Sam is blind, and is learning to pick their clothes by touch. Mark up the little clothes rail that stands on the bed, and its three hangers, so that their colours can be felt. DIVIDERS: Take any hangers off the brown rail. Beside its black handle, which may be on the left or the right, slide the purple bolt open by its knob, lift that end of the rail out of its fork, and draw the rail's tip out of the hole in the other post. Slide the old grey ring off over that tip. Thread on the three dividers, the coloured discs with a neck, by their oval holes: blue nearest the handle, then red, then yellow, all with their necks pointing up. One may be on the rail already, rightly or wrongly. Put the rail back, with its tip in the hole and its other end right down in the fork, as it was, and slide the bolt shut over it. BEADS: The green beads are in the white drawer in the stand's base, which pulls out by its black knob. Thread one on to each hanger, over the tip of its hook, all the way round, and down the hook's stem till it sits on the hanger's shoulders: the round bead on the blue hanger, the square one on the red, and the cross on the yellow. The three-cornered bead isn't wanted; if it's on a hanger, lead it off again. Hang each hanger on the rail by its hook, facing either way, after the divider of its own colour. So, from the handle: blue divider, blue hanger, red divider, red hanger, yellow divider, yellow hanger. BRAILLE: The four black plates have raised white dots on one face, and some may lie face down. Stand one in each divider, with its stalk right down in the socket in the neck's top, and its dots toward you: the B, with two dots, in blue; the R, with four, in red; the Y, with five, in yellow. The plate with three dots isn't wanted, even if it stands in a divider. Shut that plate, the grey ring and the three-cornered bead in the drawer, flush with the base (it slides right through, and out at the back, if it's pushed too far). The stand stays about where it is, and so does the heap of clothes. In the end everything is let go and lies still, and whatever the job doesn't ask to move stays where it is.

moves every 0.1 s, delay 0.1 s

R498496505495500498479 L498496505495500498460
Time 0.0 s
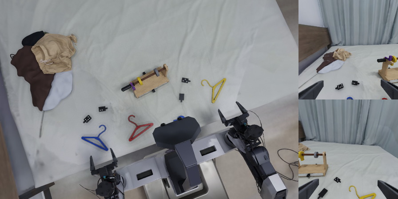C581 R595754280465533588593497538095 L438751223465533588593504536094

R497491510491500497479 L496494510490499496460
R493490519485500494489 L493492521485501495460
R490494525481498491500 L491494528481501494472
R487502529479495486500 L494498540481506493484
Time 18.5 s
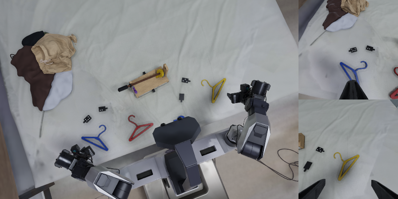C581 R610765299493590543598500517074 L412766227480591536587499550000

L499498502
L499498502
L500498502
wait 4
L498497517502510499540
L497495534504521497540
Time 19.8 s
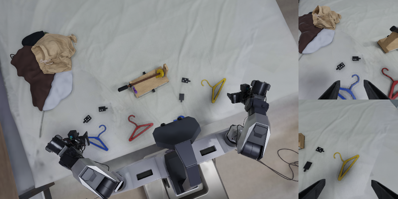C581 R610765299493590543598500517074 L411761250503586551600493505039

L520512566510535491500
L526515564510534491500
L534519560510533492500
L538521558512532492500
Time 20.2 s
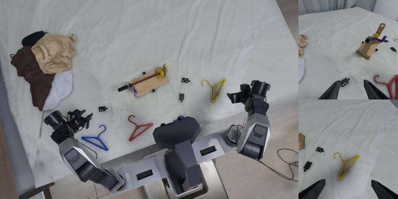C581 R610765299493590543598500517074 L419763276537575555589489455039

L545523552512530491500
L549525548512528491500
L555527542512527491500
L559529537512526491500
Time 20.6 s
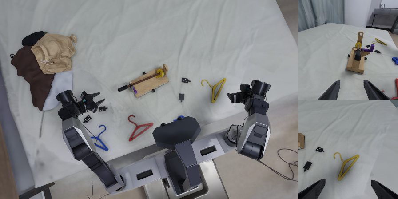C581 R610765299493590543598500517074 L436768297565559548562496421039

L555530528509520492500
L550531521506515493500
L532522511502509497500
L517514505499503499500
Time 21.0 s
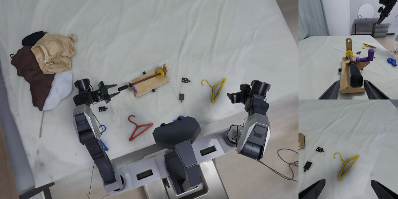C581 R610765299493590543598500517074 L455777307580547537540503408039

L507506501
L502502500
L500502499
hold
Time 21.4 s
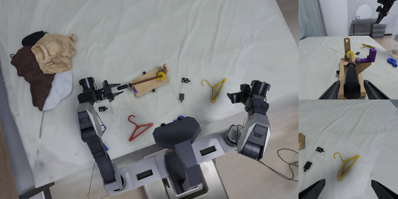C581 R610765299493590543598500517074 L458779309581547535539503408039

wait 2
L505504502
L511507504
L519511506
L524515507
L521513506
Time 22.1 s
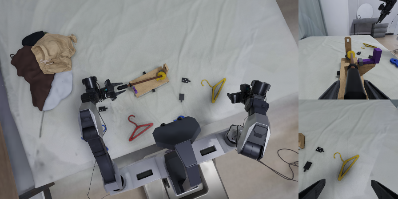C581 R610765299493590543598500517074 L462781311580547536540503408039

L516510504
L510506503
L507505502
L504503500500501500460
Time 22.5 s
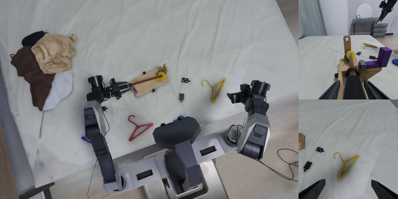C581 R610765299493590543598500517074 L467784313581547536539503408039

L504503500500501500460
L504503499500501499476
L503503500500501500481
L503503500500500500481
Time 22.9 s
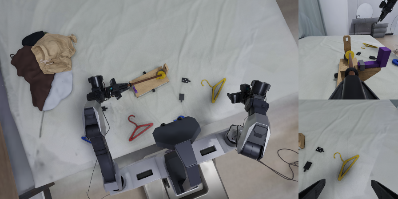C581 R610765299493590543598500517074 L467784313581547536539503408020

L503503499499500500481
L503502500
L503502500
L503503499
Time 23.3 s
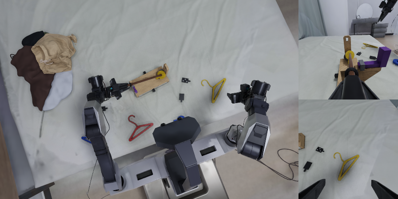C581 R610765299493590543598500517074 L467784313581546536539503408020

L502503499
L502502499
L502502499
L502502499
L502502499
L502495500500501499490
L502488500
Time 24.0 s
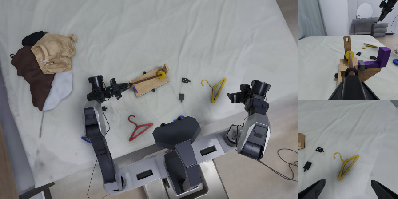C581 R610765299493590543598500517074 L467784313581547536539503408020

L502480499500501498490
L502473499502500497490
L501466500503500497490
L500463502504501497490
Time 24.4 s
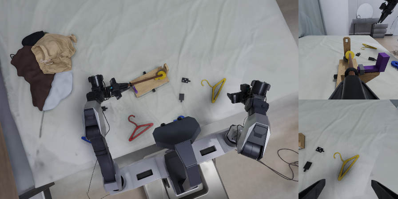C581 R610765299493590543598500517074 L468781312581547535539501408020

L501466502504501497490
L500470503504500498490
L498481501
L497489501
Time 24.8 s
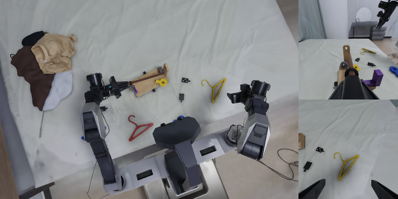C581 R610765299493590543598500517074 L469772312583544535538502408020

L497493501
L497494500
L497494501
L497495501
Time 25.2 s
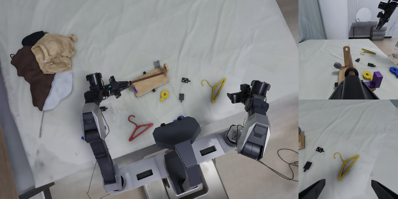C581 R610765299493590543598500517074 L469771312583544535538502408020

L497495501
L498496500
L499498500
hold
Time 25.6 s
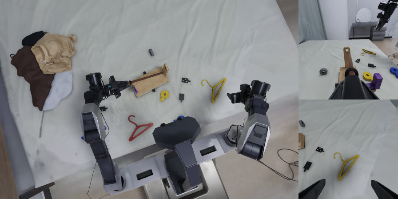C581 R610765299493590543598500517074 L469770313583544536538503408020

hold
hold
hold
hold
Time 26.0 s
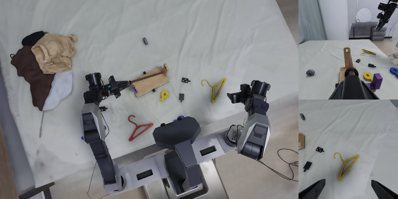C581 R610765299493590543598500517074 L469770313583544536538503408020

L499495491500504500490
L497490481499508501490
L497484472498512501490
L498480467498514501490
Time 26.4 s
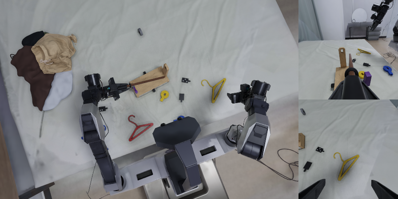C581 R610765299493590543599500517074 L468767307585545528530502405020

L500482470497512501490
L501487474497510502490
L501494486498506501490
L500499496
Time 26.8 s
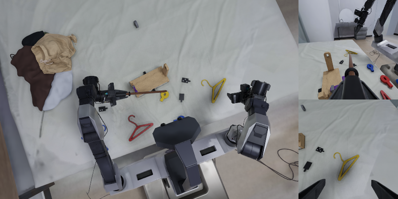C581 R610765299493590543599500517074 L468760295588546513514501401020

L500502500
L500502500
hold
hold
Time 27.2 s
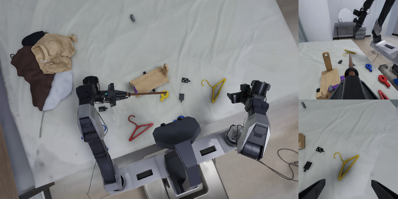C581 R610765299493590543599500517074 L468760295588547512513500401020

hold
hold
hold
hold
